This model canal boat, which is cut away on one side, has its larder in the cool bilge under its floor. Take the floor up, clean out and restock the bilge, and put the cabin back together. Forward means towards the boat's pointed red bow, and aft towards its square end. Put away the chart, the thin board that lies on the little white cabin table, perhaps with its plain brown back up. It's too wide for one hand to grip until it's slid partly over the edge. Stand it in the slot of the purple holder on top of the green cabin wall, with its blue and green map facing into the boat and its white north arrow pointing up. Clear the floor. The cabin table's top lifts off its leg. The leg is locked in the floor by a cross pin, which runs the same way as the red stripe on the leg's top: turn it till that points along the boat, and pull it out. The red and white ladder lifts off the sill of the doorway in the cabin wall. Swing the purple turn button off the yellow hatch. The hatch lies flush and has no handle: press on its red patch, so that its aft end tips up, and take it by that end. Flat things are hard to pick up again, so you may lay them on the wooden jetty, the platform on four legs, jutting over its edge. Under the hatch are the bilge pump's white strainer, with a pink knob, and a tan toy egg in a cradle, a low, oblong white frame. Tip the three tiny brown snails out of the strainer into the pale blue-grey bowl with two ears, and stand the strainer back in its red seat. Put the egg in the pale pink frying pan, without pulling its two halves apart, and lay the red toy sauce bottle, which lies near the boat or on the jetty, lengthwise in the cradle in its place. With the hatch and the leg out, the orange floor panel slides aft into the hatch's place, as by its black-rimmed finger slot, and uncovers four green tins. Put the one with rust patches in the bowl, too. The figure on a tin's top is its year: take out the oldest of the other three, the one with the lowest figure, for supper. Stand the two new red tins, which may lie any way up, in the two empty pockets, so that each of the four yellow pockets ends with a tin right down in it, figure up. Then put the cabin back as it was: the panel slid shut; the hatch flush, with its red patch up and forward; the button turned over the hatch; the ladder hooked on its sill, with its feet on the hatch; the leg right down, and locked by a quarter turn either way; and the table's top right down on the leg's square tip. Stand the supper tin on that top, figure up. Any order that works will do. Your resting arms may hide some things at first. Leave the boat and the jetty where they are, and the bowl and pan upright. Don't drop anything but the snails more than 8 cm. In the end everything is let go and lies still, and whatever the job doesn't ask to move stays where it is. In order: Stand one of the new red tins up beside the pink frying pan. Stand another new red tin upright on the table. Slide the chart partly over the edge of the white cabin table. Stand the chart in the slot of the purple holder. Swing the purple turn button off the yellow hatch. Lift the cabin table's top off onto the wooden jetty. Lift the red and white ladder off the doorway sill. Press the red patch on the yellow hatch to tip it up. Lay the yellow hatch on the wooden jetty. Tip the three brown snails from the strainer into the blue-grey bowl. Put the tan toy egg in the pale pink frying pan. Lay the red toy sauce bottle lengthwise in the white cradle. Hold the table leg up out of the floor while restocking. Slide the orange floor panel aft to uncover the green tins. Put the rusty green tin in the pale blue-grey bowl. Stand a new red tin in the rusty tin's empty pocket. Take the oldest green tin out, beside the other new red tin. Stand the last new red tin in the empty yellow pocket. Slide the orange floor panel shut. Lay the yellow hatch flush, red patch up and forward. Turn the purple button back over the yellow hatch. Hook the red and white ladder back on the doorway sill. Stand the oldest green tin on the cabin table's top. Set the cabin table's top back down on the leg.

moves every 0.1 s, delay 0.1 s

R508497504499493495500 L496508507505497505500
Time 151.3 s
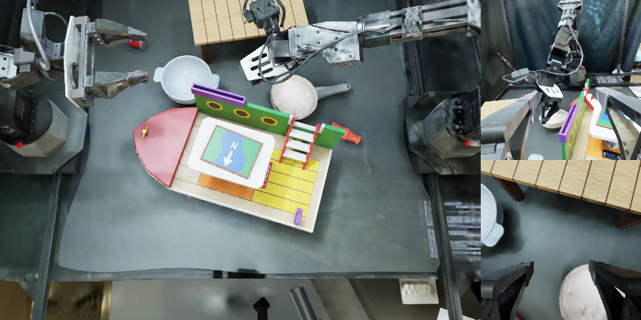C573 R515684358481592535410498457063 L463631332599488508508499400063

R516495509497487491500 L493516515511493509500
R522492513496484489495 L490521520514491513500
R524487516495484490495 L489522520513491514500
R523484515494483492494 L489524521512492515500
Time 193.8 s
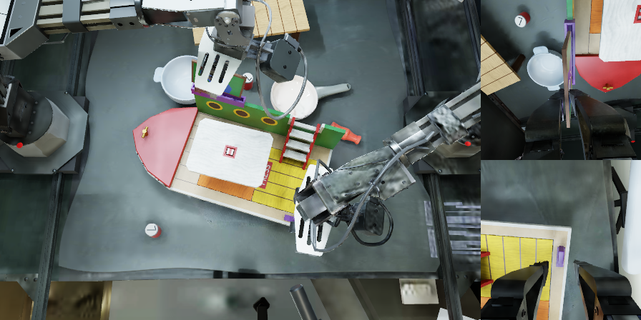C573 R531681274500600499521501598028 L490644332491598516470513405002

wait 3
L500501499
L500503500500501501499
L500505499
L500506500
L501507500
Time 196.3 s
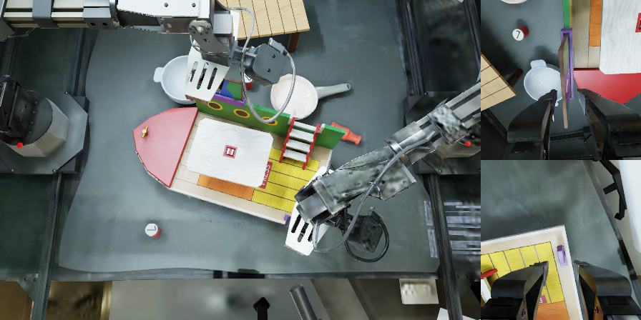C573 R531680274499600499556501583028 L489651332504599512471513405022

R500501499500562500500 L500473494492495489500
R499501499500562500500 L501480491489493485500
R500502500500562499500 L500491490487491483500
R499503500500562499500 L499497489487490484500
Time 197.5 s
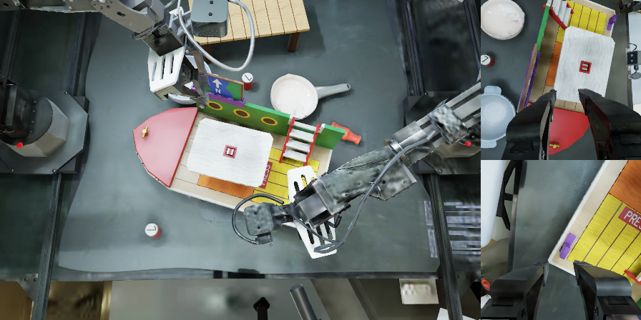C573 R532679273499600499511499401028 L487642320553583482503477403023

R497506504501563499500 L500505489485487489500
R498506505501563499500 L501506489484487490500
R498506505501563499500 L500507488484487490500
R498505506501563499500 L500507487484487491500
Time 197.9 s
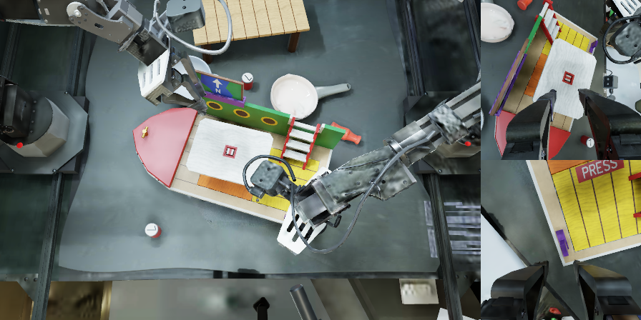C573 R532679272499600499436498424028 L487642316567570477513458410023

R499505506501563499500 L500507486484487491500
R499505507501563499500 L499509485484488492500
R507503521507544499512 L499510485483488493500
R513499534514524497512 L499511485483488494500
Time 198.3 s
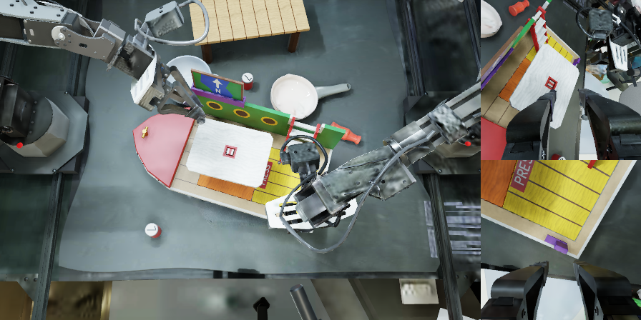C573 R531680272499600499400499491030 L486643311579556476521438424023

R517495542519512496518 L499512484483487494500
R518494544520510495512 L498514484483487495500
R519493543521510496517 L498515484483487495500
R519493542521510496512 L498516484484487496500
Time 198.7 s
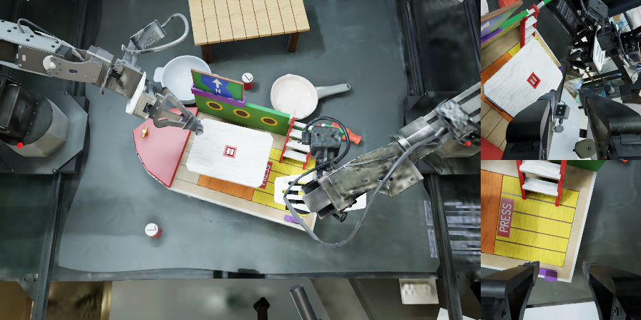C573 R536677284505598518401503510052 L485644306588543478525421444023

R519493541521510496509 L498518483484487497500
R519494539521509496500 L497519482484487498500
R519494538522509497500 L497523481485485500500
R518493536522508497500 L497525480487484500500
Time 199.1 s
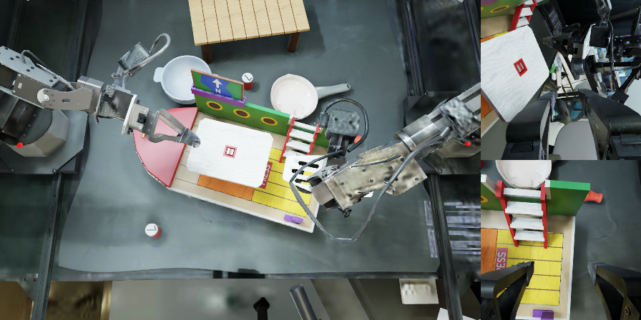C573 R542674297512591539403502524063 L483647300593532484526409468023

R513496525515505498500 L496528481489483501500
R507500514508502498500 L496529482491482500500
R504502507504500499500 L496529484494480500500
R503502505503500499500 L497527484497479499500
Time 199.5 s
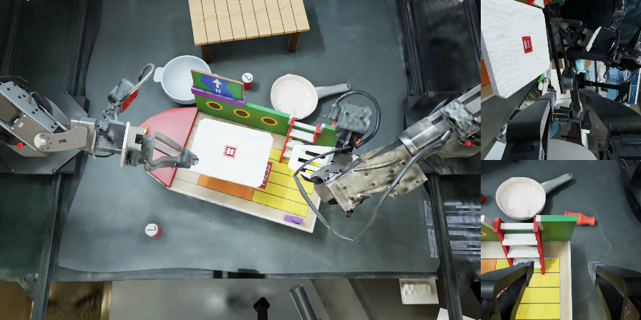C573 R545673303515585550404500529063 L482653293596529499529405492023

R503502505503500499500 L499522486500478497500
R503502505 L500520488502478495500
R502502503 L501518492504478494506
R501501503 L502517495505478494506
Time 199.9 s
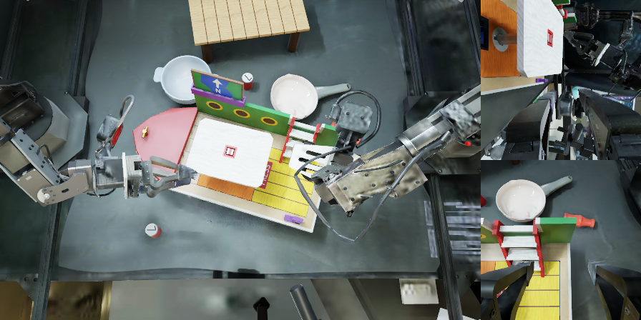C573 R545673304515584552404500529063 L481660289594525524525403503024

R501501502 L503517498506478494506
L504515499505479494500
L502512499505487496500
L502511500505488496500
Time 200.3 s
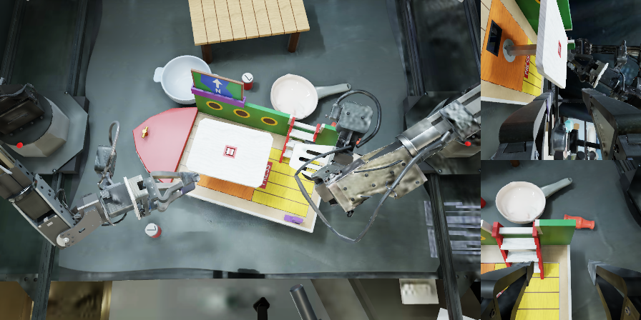C573 R545673305516584552404500529063 L482664288586518548517402506031

L502510500504487496500
L503510499504487495500
L502511500504487495500
L502511500504486495500
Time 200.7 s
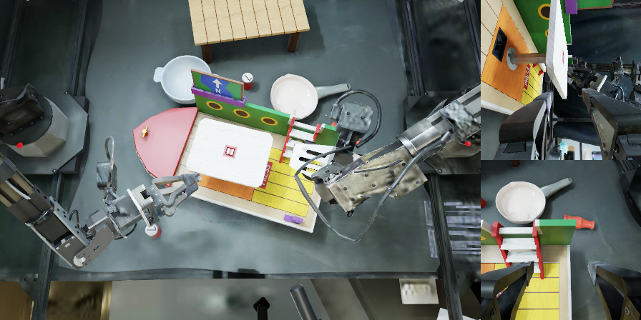C573 R545673305516584552404500529063 L482667289578512561510401507031

L502511500504487495500
L502507500503492497500
L502505501503496499500
L502504502503498500500
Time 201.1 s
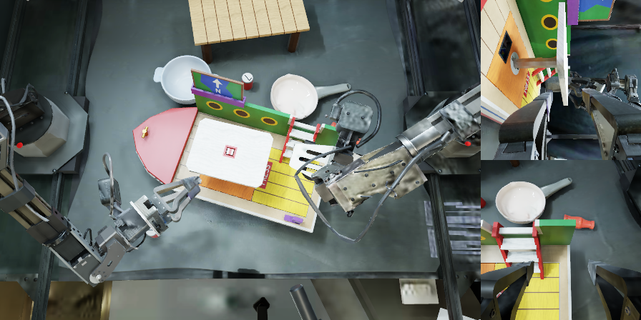C573 R545673305516584552404500529063 L482669288571507570503400506031

L502504502
L502504502
L502503501
L501502501
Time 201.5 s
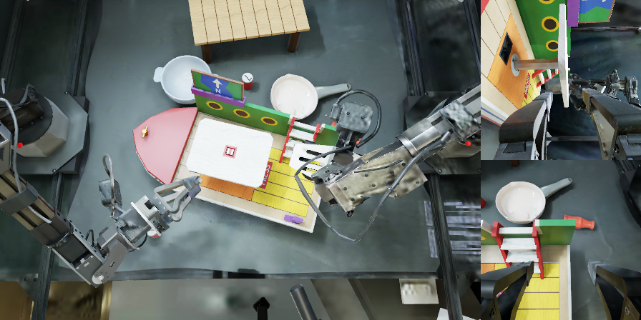C573 R545673305516584552404500529063 L482669289570506571503400505031

hold
hold
hold
hold
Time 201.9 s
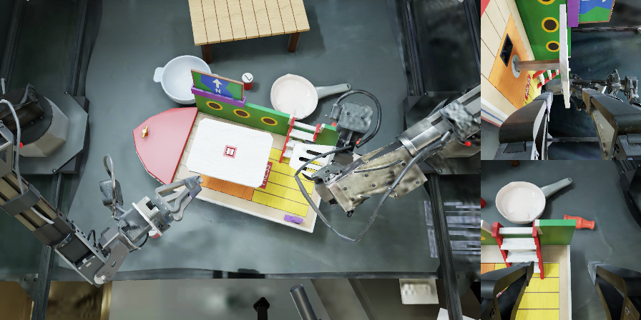C573 R545673305516584552404500529063 L483670289570505572503400504031

hold
L506500504
L510501508
L510501510
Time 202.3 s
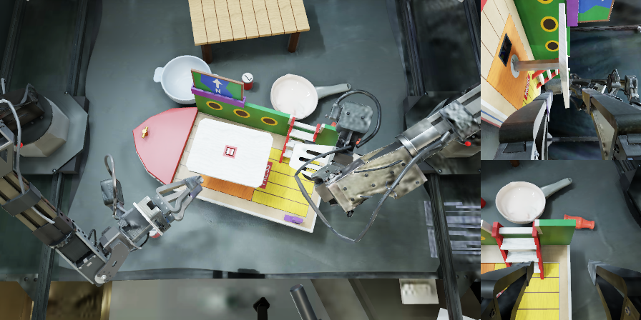C573 R545673305516584553404500529063 L484669290570505572503400504031

L508502509499501500500
L506502507
L506503507
L505502508
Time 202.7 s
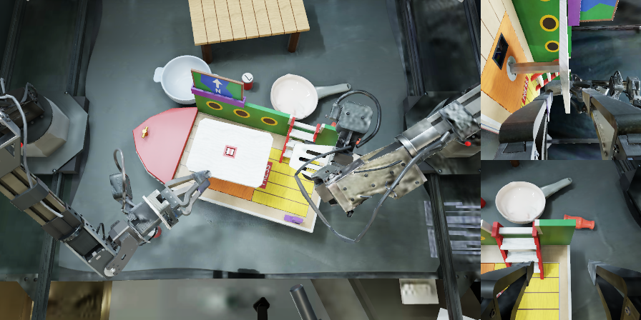C573 R545673305516584553404500529063 L487670292570505571503400504031

L503501507
L503501507
L504502507
L503501506
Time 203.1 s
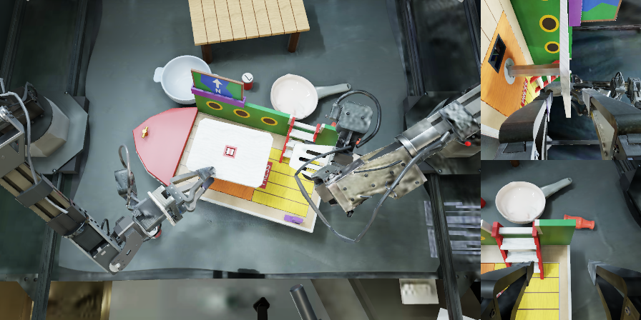C573 R545673305516584553404500529063 L489670294570505571503400504031

L500501504
L498501502
L498501502
L498501502
L498501501
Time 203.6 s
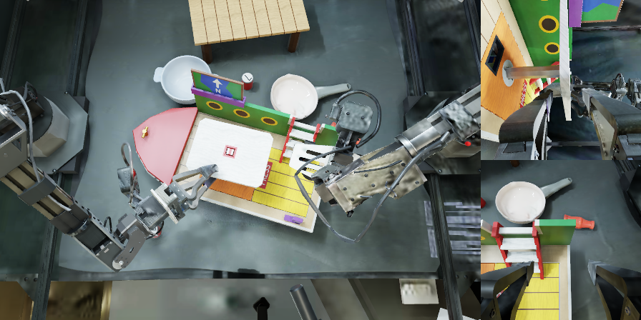C573 R545673305516584553404500529063 L490670295570505571503400504031

L498501501
hold
hold
hold
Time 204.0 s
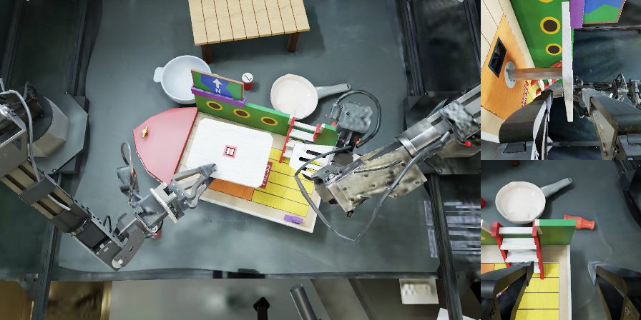C573 R545673305516584553404500529063 L489671295570505571503400504031

L500499499500500499469
L500499499500500499469
L500499500500500500482
L500500500500500500494
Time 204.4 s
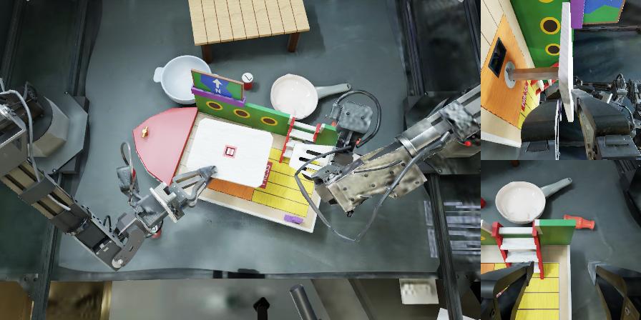C573 R545673305516584553404500529063 L489671295570505571503400504006

L500499500500500500494
L500499500500500500494
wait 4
L500497500499500502494
L500496501498500505494
L500493501497500505494
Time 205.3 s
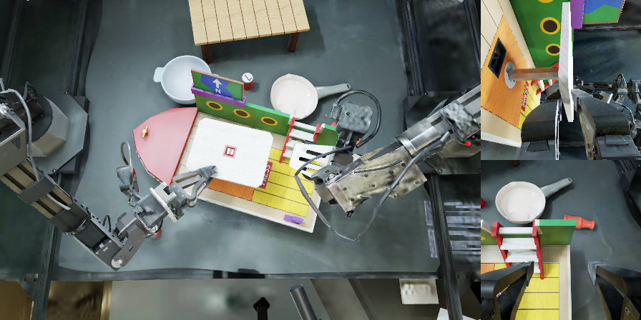C573 R545673305516584553404500529063 L489670295570506571505400505006

L500492500498500504494
L500488501
L501484501
L499474502500502498494
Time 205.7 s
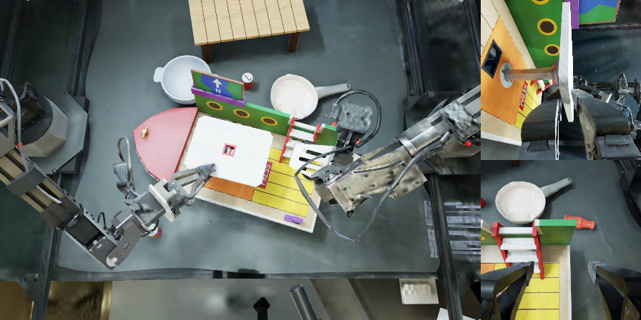C573 R545673305516584553404500529063 L489667295570511571509401506006

L497466504501504497494
L491462508502510493494
L487462512503514490494
L489474508503512492494
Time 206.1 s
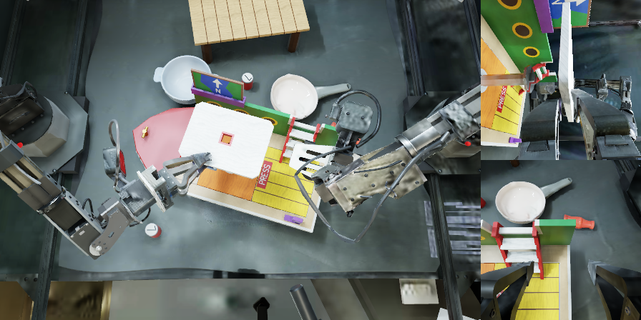C573 R545673305516584553404500529063 L487655298575506566504400504006

L489475507502513492494
L486472508501515490494
L489477506501512492494
L488478508501512491494
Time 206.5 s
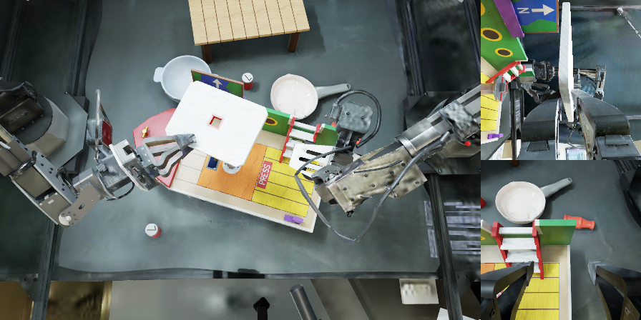C573 R545673305516584553404500529063 L482645302584496554494400502006

L487476512501514489494
L490480510501511491494
L490483517502510491494
L489485523503510490494
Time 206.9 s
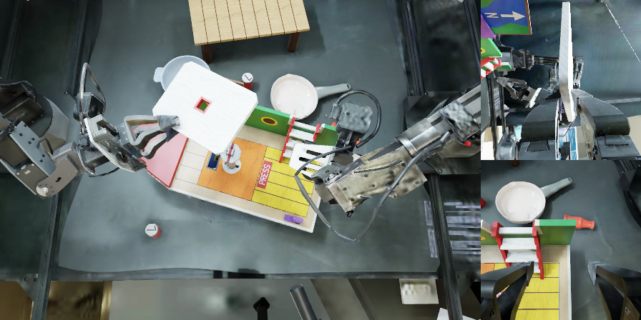C573 R545673305516584553404500529063 L477636306590485542482402503006

L490486525503509490494
R494501502 L492491529505506492494
R488503504 L493496532507504494494
R482504506 L493499537507502495494
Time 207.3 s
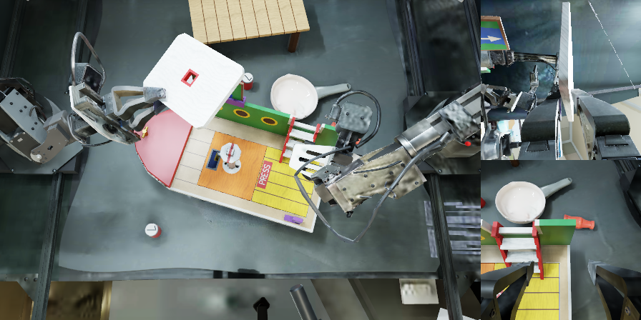C573 R545674305516583553404500529063 L472631316590472533470405502006

R485502506 L496502524505502497494
R485501507 L497504524505500499494
R483501507 L497505527506499500494
R480502508 L496505538507497499494
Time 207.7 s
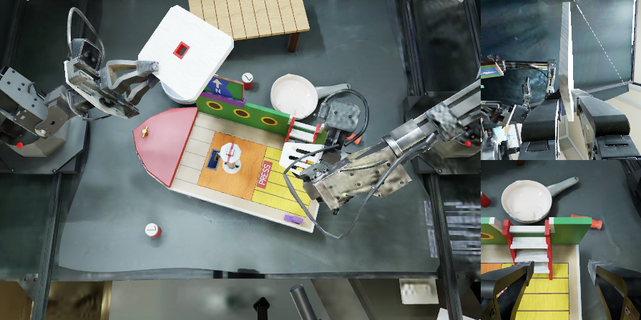C573 R541675306516583553404500529063 L469629327589465530464407497006

R484502507 L498506528505497500494
R484501507 L498506527505497502494
R483502506 L498506528505497503494
R480502508 L496506540505494503494
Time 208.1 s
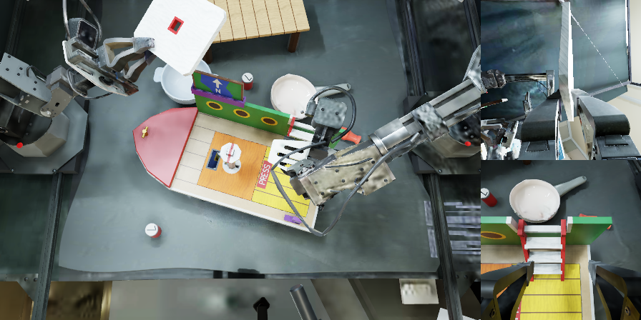C573 R536676308516583553404501529063 L467629338587461531463408489006

R484501507 L498507529503495503494
R490499505 L498507528503495503494
R495498502 L499506530503496504494
R496498502 L496507542503493505494
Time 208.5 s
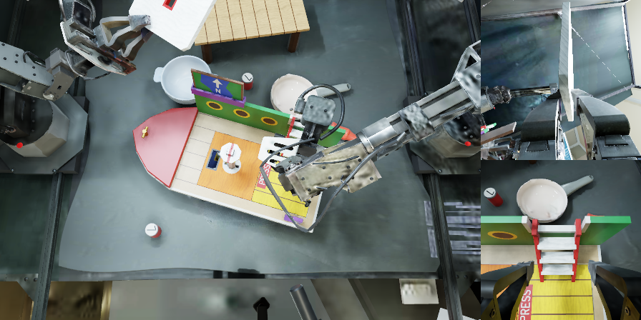C573 R533677309516583553404500529063 L464629349585460534464408482006

R496498502 L499507532502495505494
R497499502 L501507531502496505494
R498500502 L502508534502497507494
L500509545502495508494
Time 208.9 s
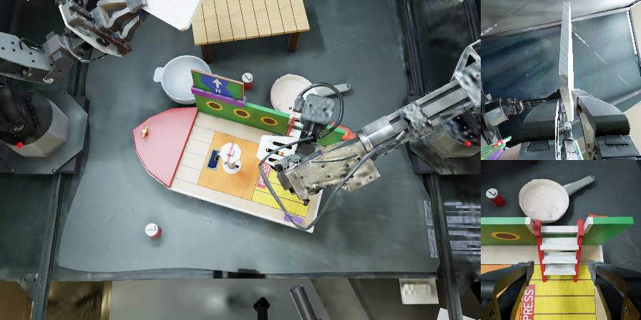C573 R532676310516583553404500529063 L462631359585463538470407477006

L501506534501496506494
L505514530498499507494
L508522530496501510494
L507528539495500512494
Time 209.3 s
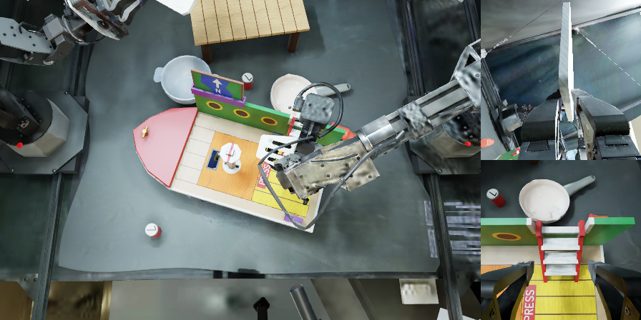C573 R532676310516583553404500529063 L461634369587470539479406475006

L504520530497499508494
L507524524495501508494
L510531521492504509494
L511538524490504510494
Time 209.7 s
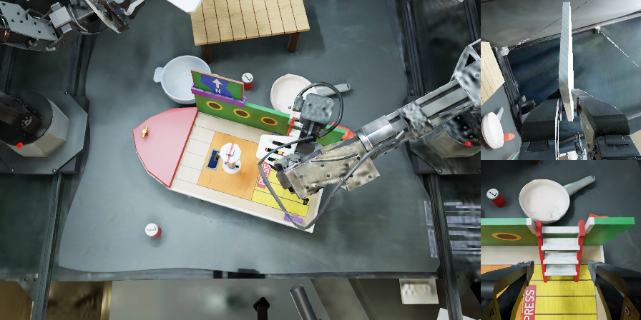C573 R532676310516583553404500529063 L462642377590482539490403479006

L507527521493502507494
L508528519493502507494
L510532520492504507494
L511539523491505509494
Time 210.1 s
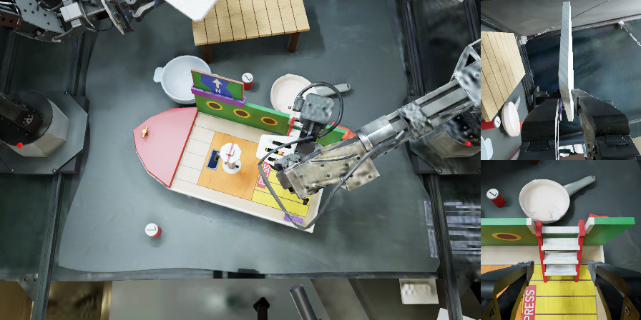C573 R532676310516583553404500529063 L465652382593494535499401488006

L507528520493503506494
L507528519494503505494
L508532519493504506494
L508534520493504506494
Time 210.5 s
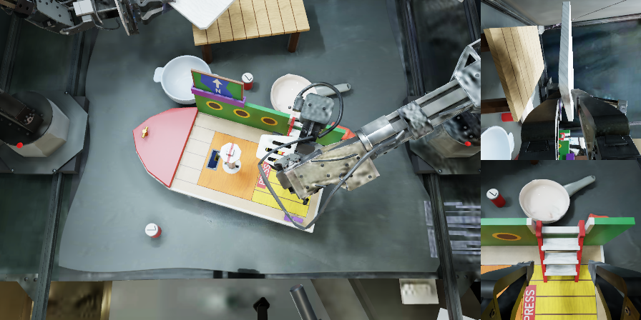C573 R532676310516583553404500529063 L467663386596505529507400495006

L506527518494502505494
L503523513496501502494
L502521510
L501519509
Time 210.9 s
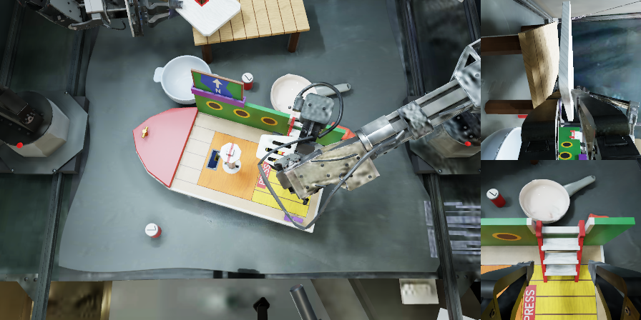C573 R532676310516583553404500529063 L469672389596512524512401501006

L501516509
L501513509499498500494
L500511509
L500511509
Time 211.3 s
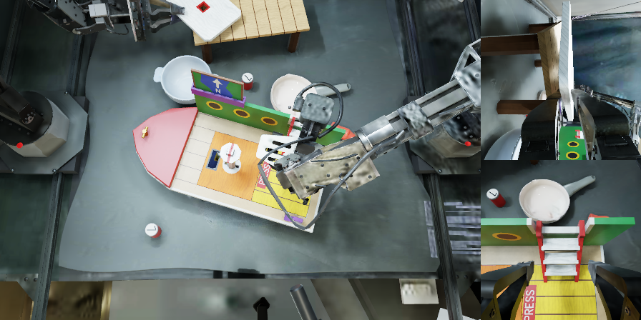C573 R532676310516584553404500529063 L469677390596512524512401501006

L500511508
L500510508
L500509508
L500506508
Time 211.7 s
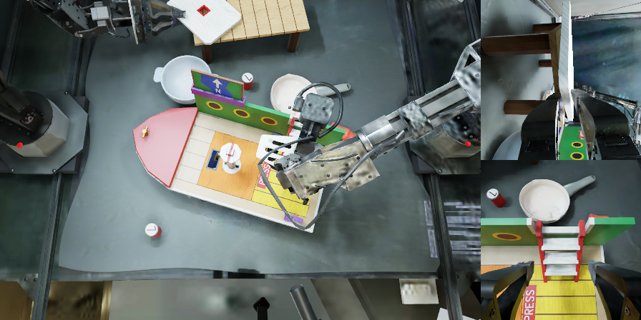C573 R532676310516584553404500529063 L469680390596512524512401501006

L500504508
L500502508
L500503508
L500503507
L500503507
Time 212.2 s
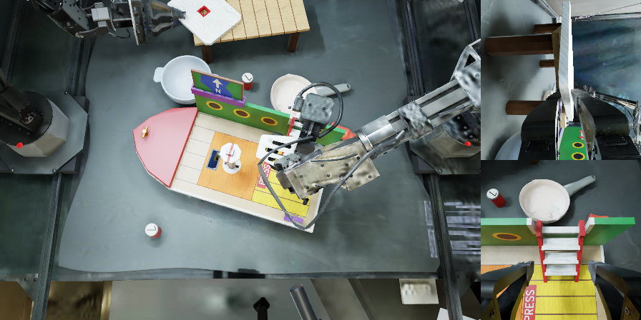C573 R531676310516584553404500529063 L469680390596512524512401501006

L500502506
L500500504
hold
hold
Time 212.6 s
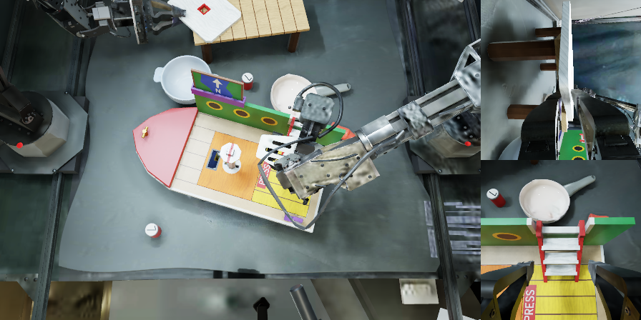C573 R531676310516584553404500529063 L469681392596512525512401502006

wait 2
R500502501
R500504503
R501506504
R503507505
R504509506
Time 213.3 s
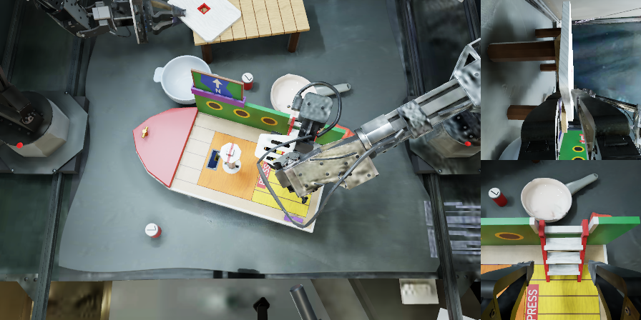C573 R531677310515584552404499529063 L469681392596512525512401502006

R505509506
R506509506
R505510506
R505510506
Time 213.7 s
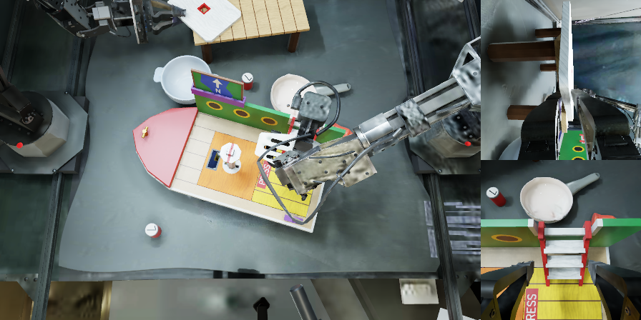C573 R531679312514584552404499529063 L469681392596512525512401502006

R505508505
R505508505
R506510506
R500500500500500500500
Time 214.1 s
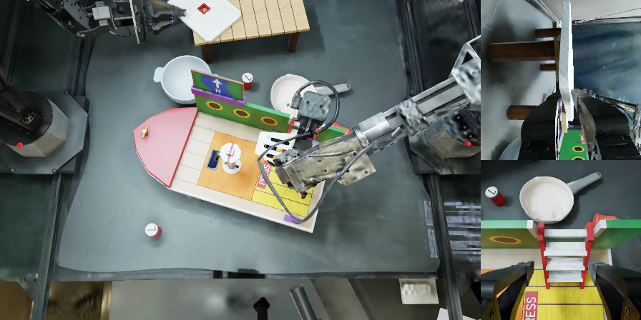C573 R531680312514584552404498528063 L469681392596512525512401502006

R500500500
R501501501
hold
R504502500501501498500
R506502500501502497500
R507505501501501497500
R506506503
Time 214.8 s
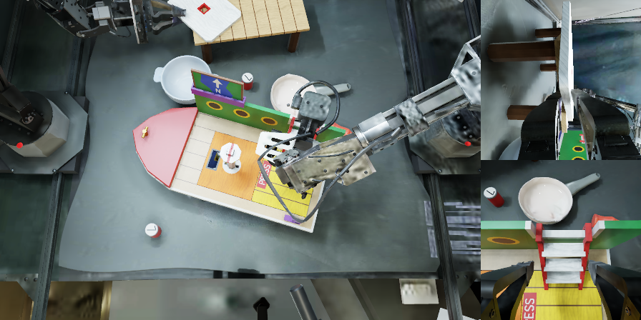C573 R531680313515584552404499529063 L469681392596512525512401502006

R504506503
R505508505
R505509505
R505508505
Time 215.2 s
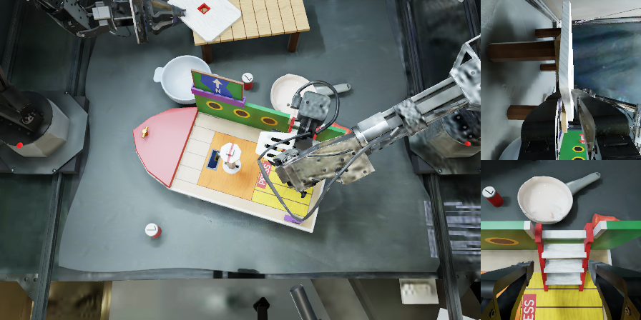C573 R531681313515584552404499529063 L469681392596512525512401502006

R505507504
R504505503
R504504503
R504504503
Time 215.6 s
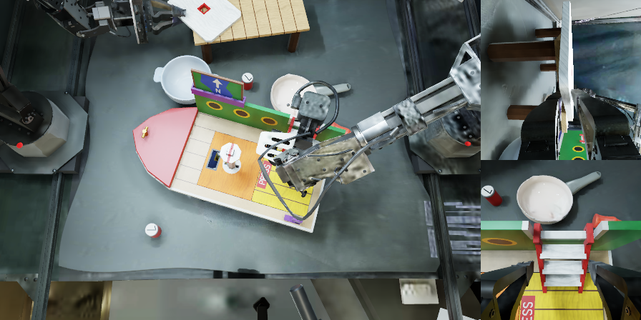C573 R532682313515584552404500528063 L469681392596512525512401502006

R504504503
R503503502
R503502500
hold
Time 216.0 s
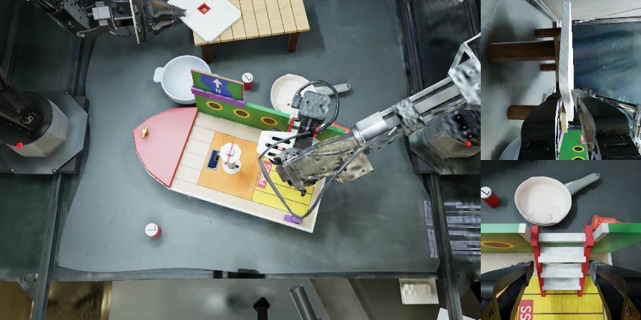C573 R532683314516584552404500529063 L469681392596512525512401502006

hold
hold
hold
R500500500500500500479 L500500500500500500526
R500500499500500500479 L500500499500501500526
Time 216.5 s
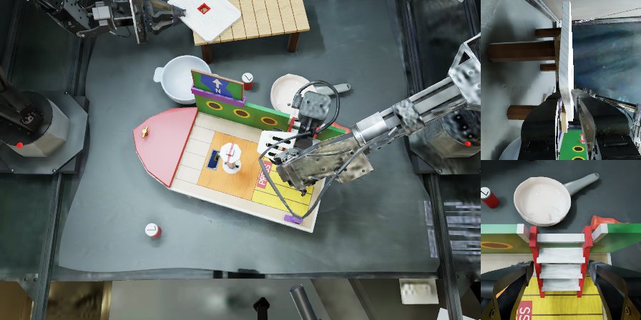C573 R533683314517583553404500529060 L469681392596512525512401502009

R499500499500500501486 L500500500500500500519
R500500500500500500486
R500500500500500500486
hold
